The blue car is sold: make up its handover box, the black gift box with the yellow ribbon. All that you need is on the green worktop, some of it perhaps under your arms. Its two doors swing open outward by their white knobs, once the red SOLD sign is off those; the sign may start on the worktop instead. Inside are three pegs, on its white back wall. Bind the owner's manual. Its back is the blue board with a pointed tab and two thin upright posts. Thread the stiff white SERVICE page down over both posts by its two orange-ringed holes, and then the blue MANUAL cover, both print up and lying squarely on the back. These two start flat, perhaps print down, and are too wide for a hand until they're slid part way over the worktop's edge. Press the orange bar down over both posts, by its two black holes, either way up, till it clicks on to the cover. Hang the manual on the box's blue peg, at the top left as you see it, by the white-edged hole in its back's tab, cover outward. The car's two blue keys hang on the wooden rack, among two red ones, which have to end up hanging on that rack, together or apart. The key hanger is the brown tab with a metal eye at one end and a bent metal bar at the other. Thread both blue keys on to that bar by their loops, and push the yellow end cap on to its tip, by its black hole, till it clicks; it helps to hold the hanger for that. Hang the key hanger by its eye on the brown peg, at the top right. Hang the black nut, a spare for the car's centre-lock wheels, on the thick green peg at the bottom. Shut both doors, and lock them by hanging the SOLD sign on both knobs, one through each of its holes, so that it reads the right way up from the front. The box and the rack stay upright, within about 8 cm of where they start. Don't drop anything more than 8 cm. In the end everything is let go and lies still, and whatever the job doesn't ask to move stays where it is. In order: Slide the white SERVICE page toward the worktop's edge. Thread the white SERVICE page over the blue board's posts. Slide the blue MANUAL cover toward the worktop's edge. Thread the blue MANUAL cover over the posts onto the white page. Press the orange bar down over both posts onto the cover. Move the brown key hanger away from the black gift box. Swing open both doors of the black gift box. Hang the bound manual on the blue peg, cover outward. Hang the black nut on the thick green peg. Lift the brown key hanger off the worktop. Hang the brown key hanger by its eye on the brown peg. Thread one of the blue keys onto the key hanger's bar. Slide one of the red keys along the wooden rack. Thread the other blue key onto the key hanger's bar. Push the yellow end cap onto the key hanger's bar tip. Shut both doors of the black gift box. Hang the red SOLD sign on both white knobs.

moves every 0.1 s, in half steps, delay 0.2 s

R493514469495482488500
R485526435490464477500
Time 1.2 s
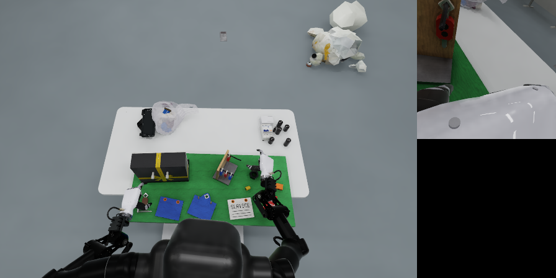C562 R564792371436543564555467577092e591755258 L428784319567565537477471593091e378723231

R490536407485454469494
R491536392483450470494
R494530386483450472495
R496524384485450473500
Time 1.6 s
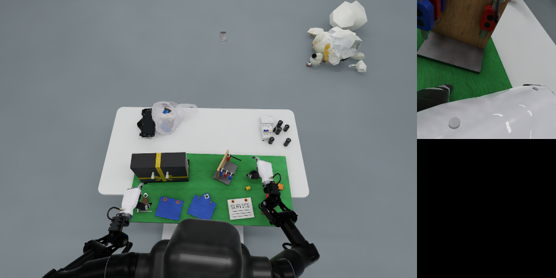C562 R560798355429560538522468592089e600749252 L428784319567565537477471593091e378723231

R494516386485448475500
R492510388485444475500
R498514404485446471500
R503522415483448470500
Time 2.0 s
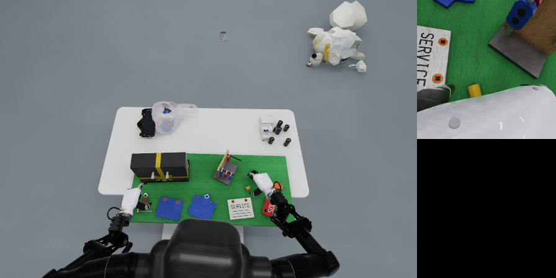C562 R557801332433574504480477595086e609737246 L428784319567565537477471593091e378723231

R511526434481456468500
R523530447480464466500
R513516474490480481500
R504502496498494496500
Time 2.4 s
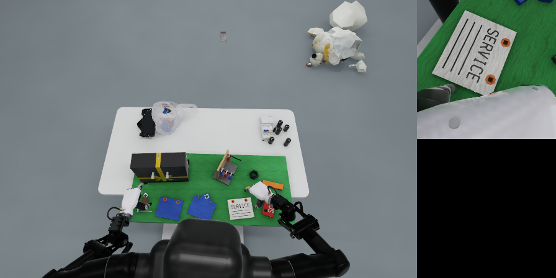C562 R559808316456586474447499585086e612730247 L428784319567565537477471593091e378723231

hold
hold
hold
hold
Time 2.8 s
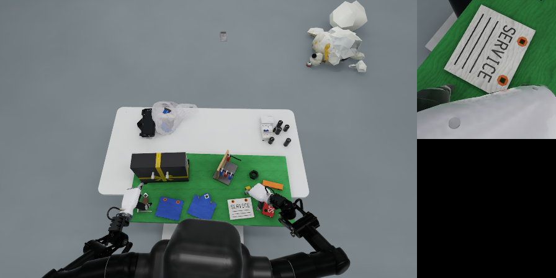C562 R559808316458586471445501583086e612729248 L428784319567565537477471593091e378723231

R502514502
R502524500
R498526498
R496518498
R498514498
R498510498
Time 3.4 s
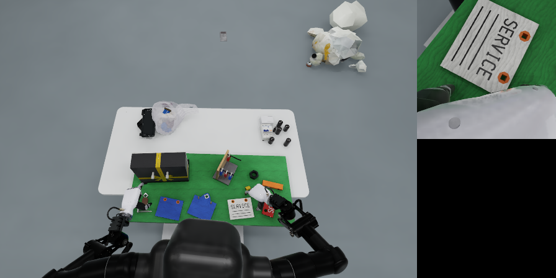C562 R560812316459587472445501583086e611731249 L428784319567565537477471593091e378723231

R498510496
R498512496
R498512496
R498512498
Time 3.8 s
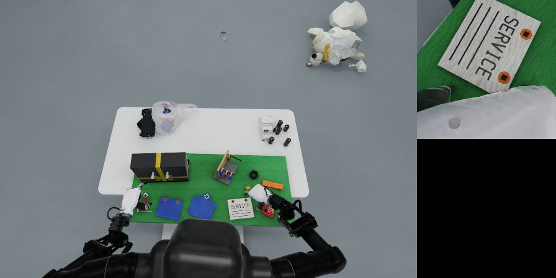C562 R560813316459587472445501583086e611732249 L428784319567565537477471593091e378723231

R498510498
R498510498
R498514498
R498512498
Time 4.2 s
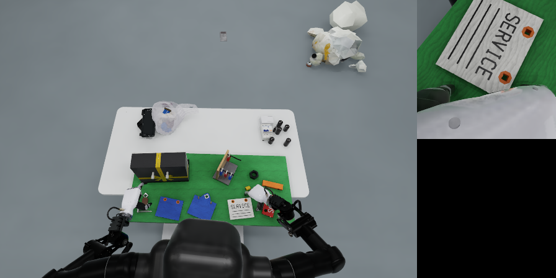C562 R560814316458586472445501583086e611733249 L428784319567565537477471593091e378723231

R498512498
R498512498
R498512498
R498512498
R498512498
R498512498
R498512498
R498512498
R498512498
R498512498
R498512498
R498512498
R498504498
R498496498
R491498491
R486498483
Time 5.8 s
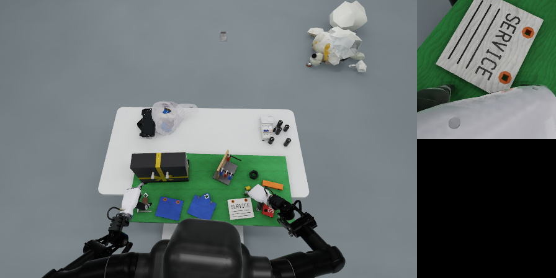C562 R560814316458586472445501583086e611733249 L428784319567565537477471593091e378723231

R487500473500506500500
R491502469500510500500
R492502465500516500500
R494500460498522500500
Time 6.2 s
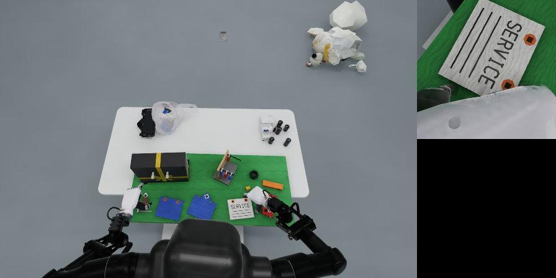C562 R558814312458587474448500585086e611732246 L428784319567565537477471593091e378723231

R491500457498522500500
R490500459500522500500
R488502461498520500500
R490502467498516502500
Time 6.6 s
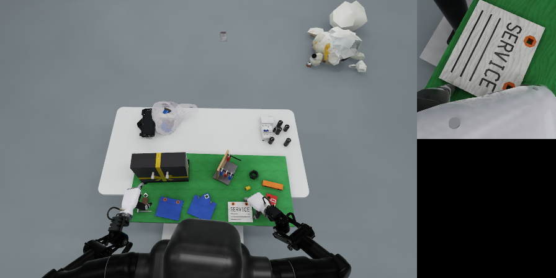C562 R557814306454587482463500593086e612731241 L428784319567565537477471593091e378723231

R491500475500512502500
R494500483498506500500
R494500485498504500500
R494500485500506500500
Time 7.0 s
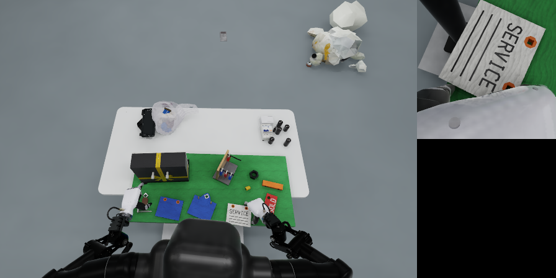C562 R555814301452587485471500596086e613731237 L428784319567565537477471593091e378723231

R494502483500506500500
R492502481498506500500
R490502481498508502500
R491500487
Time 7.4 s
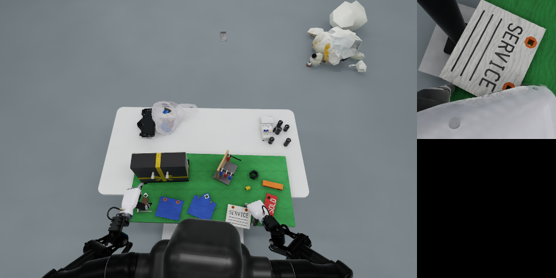C562 R555814298452587487475500597086e613731236 L428784319567565537477471593091e378723231

R495502492
R496500496
R498500496
R498500496
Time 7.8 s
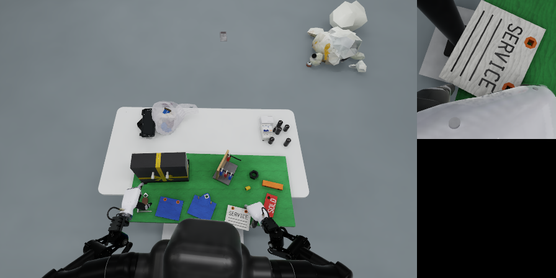C562 R554814297451587488477500597086e613731235 L428784319567565537477471593091e378723231

R498502496
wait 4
R500484504
R505470506
R509460511
R509460513
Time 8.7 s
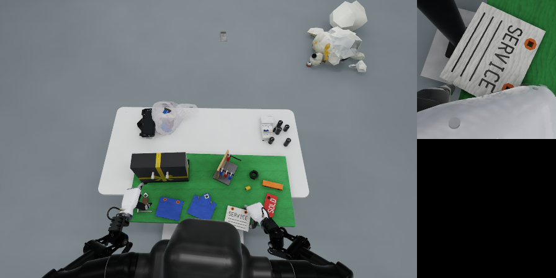C562 R554812297450586487477501597086e613729235 L428784319567565537477471593091e378723231

R496462484490508515484
R485464457477516533484
R488464439468522542477
R491460435464528544484
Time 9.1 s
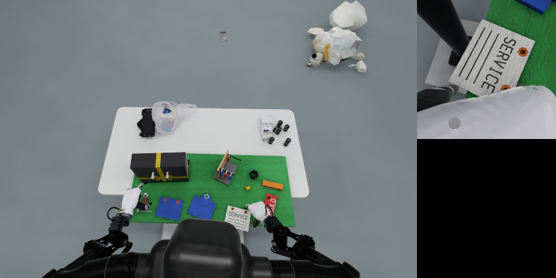C562 R552804293439578484483507598069e615721235 L428784319567565537477471593091e378723231

R506470439460532536478
R518480444455534531486
R533496454452538523489
R544512457452540517500
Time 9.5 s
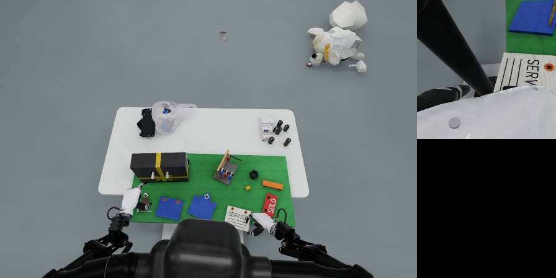C562 R551798280415549482500534594037e616708233 L428784319567565537477471593091e378723231

R551522466453544513500
R555528468453546511500
R554532474455548511500
R550536479455550513500
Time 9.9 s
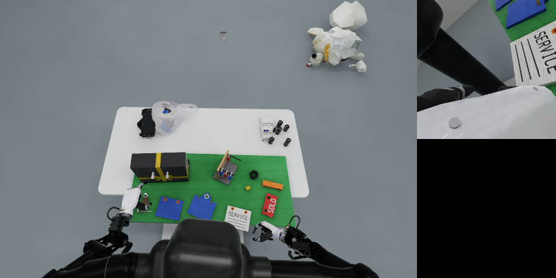C562 R560801272406534496521566573032e616703234 L428784319567565537477471593091e378723231

R539538486458550517500
R529536491460550520500
R512534503465550526500
R501536512467550530500
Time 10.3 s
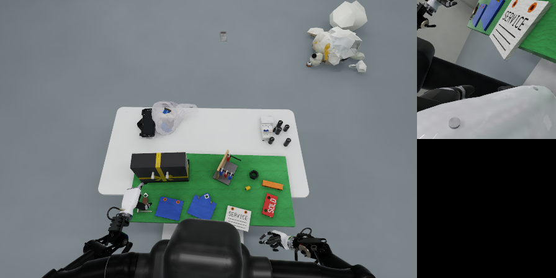C562 R568808269406525522531587537032e616709232 L428784319567565537477471593091e378723231

R479532526472546535500
R464528538474542539500
R453518547480534540500
R449514550486528538500
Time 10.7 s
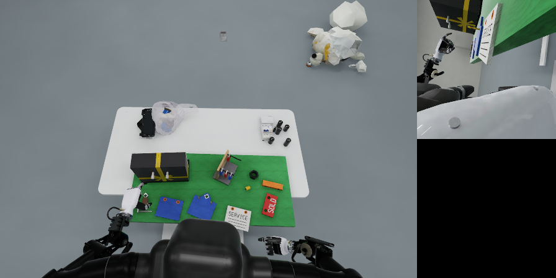C562 R564815272414510549515599507032e615722230 L428784319567565537477471593091e378723231

R469508531494516521500
R489504511498504504500
R502500504
R502498504
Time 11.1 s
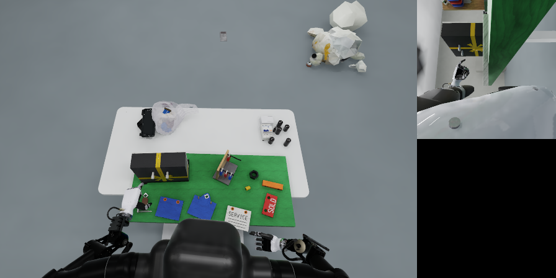C562 R558817278420500559500600499032e612732230 L428784319567565537477471593091e378723231

R502498504
R502498504
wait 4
R491500507
R481500512
R477498512
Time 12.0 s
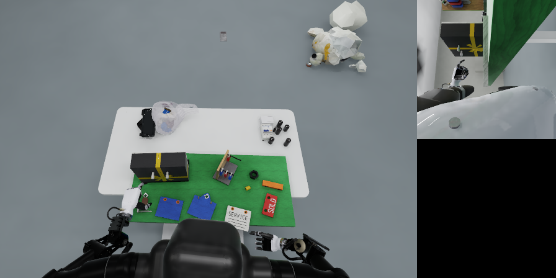C562 R558817279419501559501600499032e612732231 L428784319567565537477471593091e378723231

R481500510
R485500508
R485500508502502502500e501500514
R488500505e502496516
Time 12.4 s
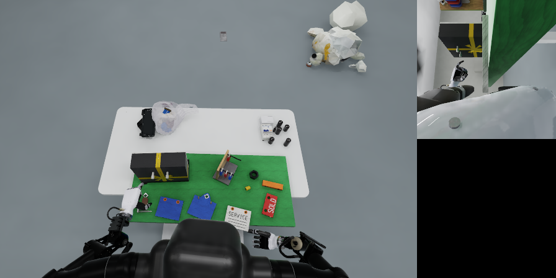C562 R554817281420501559500600499032e612733232 L428784319567565537477471593091e378723231

R490500505
R491500507
R492500505500500500471
R494500501500500500471
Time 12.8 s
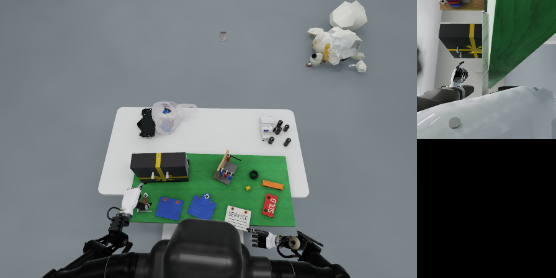C562 R552817282420500560500600500032e612733233 L428784319567565537477471593091e378723231

R496500498500500502494
hold
hold
hold
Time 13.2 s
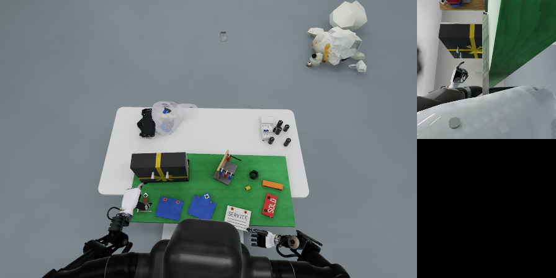C562 R552817282420500560500600500007e612733233 L428784319567565537477471593091e378723231

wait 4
R500478500
R500456500
R502444502
R502444500
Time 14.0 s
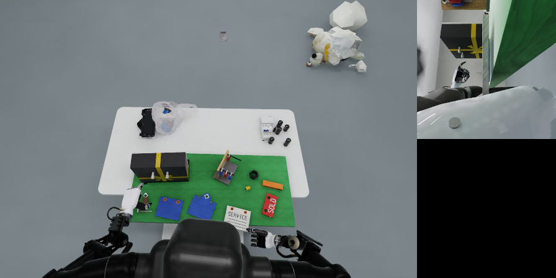C562 R551813282420499560499600500007e613730233 L428784319567565537477471593091e378723231

R467452475499502514497
R433462453499504532497
R418454487499510532497
R421440534500516522497
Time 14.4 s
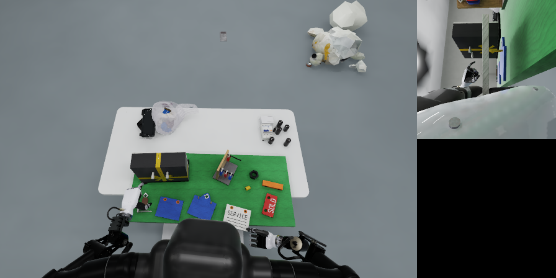C562 R545803278422490561488599501007e614725232 L428784319567565537477471593091e378723231

R428438576505516508497
R431446594504514498497
R417458589499512492497
R399470575497510488497
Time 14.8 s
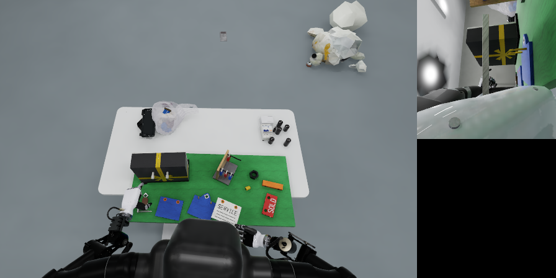C562 R531794290430486571483598502007e612731233 L428784319567565537477471593091e378723231

R387498534494502485497
R383524500492496483497
R407536476492492483497
R430536467498490482497
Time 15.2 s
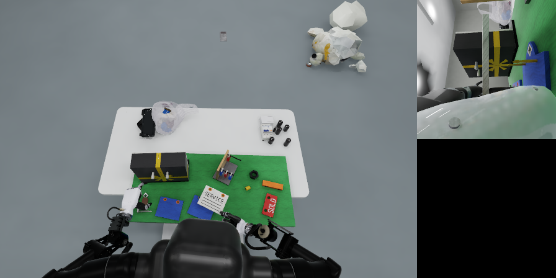C562 R511796298432500574496600496007e606743241 L428784319567565537477471593091e378723231

R466520479501492488497
R485500494
hold
hold
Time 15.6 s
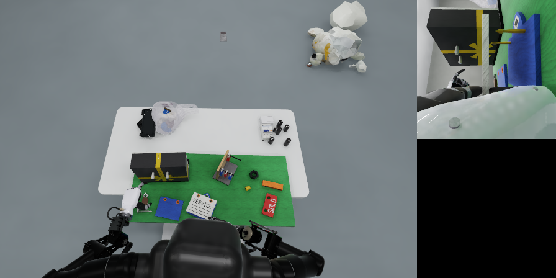C562 R503800294429507570505600495007e599752245 L428784319567565537477471593091e378723231

hold
R502506498
R502514498498500498497
R504514498
R502512500496500496497
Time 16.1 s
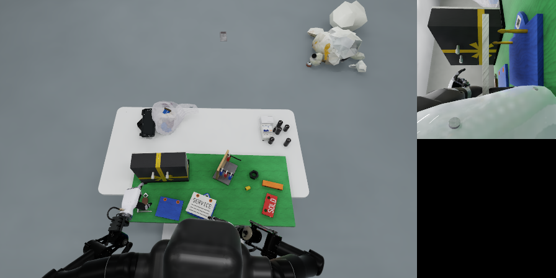C562 R503801294429507570505600496007e599752245 L428784319567565537477471593091e378723231

R500516500495500494497
R498512500
R498510500493500495497e499496526
R500514502491500491497e503474564
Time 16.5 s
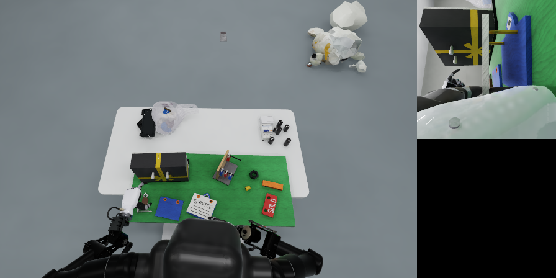C562 R503803294429510570508599493007e599751248 L428784319567565537477471593091e378723231

R503510506495500492497
R505504508501500494514
R504502502500500498511
R502502502500500500507
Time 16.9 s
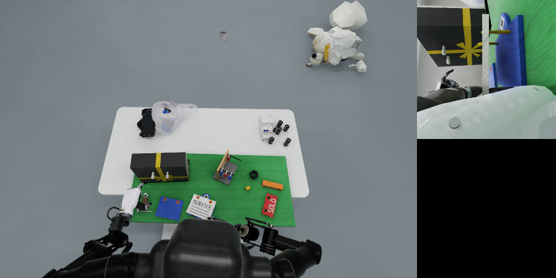C562 R502805294430516570512599488007e599749254 L428784319567565537477471593091e378723231

R502502500
hold
hold
hold
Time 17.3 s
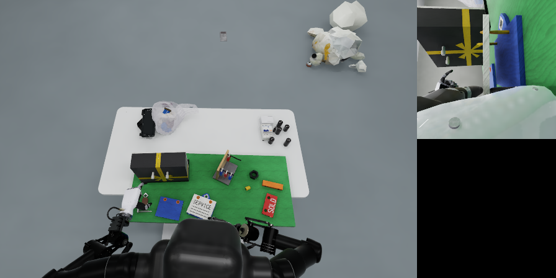C562 R503805294430516569512599488009e599748255 L428784319567565537477471593091e377723231

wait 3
R513500489 L516506496501518514500
R524500477 L531512493501536528500
R527500471500500500506 L535516490500548536500
R527500471500498500506e523470494 L533520488500554540500
R529478473500500500500e530458497 L527526485498556542494e495490529
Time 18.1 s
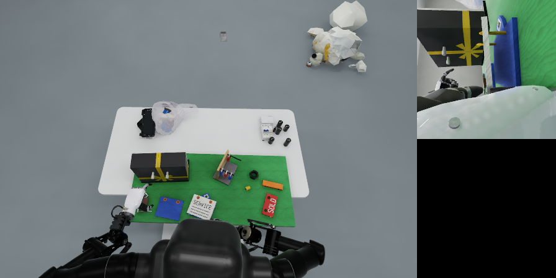C562 R507805291430516570511599489011e602745253 L433787317562575522503470595091e377722234

R532456481 L522530484494556543494
R559448504509510507496 L522536480488556537500
R590452529516518514500 L520538480485556534500
R606456537521506512500 L522544498480558524500
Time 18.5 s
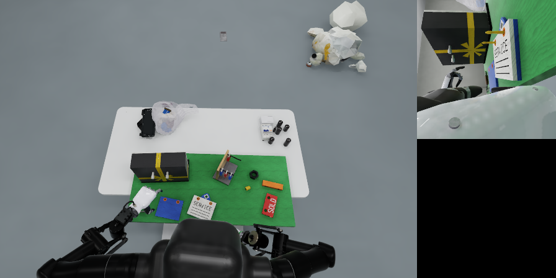C562 R514798288432512572508599491012e609735249 L439794311541591494549483586087e376721241

R604452537529492507500 L530550515475560515500
R610462547531486493500 L508544557491546511500
R610476551530486483500 L487538588507532507500
R596478552528490481500 L490522559506516503500
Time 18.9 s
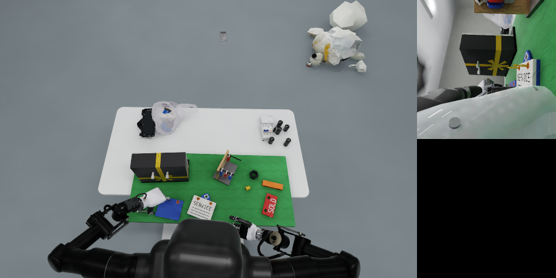C562 R534788295430494571501600509012e615718242 L441805312519593469580504560087e379726253

R583480548524494479500 L505502524e506486534
R545488527513496489500 L506498503e498480518
R515494510 L494490517
L497496506
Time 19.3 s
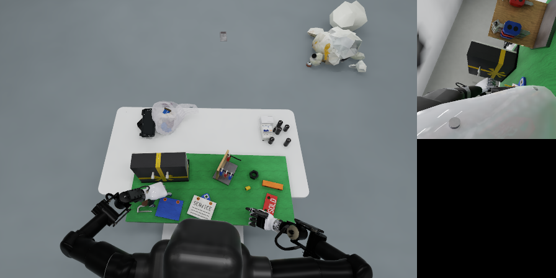C562 R551785304426492566512596525012e616709240 L441809319516594469584504554087e383728261

hold
hold
hold
hold
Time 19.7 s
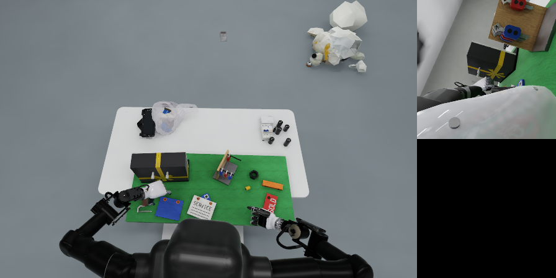C562 R550785304425492566512596525012e616708240 L440808319516594470584503554087e383728262

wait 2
L500518502
L500538502502498498500
L504536498
L505524493e506500515
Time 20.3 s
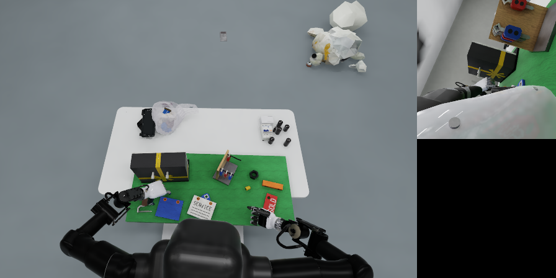C562 R550785304425492566512596525012e616708240 L440811320516594471584502555087e383728263

L509510491e502488516
L508498495
L510498485
L509500475
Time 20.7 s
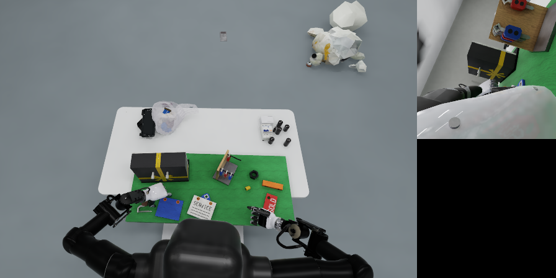C562 R550785304425492566512596525012e616708240 L441814318517594471583502555087e384728264

L503502470
L498502464e489482495
L496504464e490480497
L495500474
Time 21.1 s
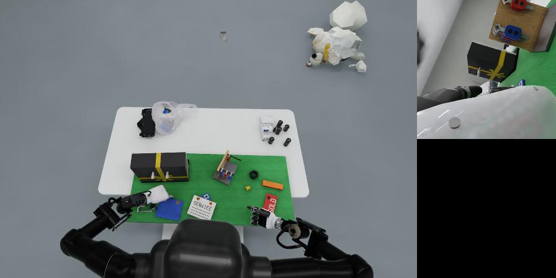C562 R550784304425492566512596525012e616708240 L443814313518594471583502555087e382727262

L498500480
L499502486
L499502488
L499502486
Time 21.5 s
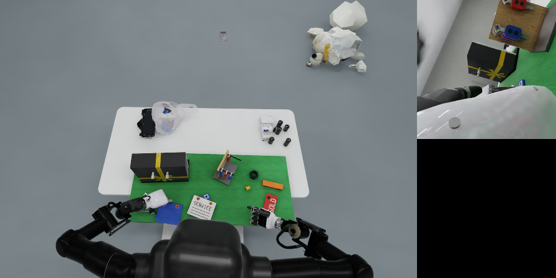C562 R550784304425492566512596525012e616708240 L442814309517594471583502555087e381725261

L498502484
L498502484e497488506
L498502484e499486508
L499500490
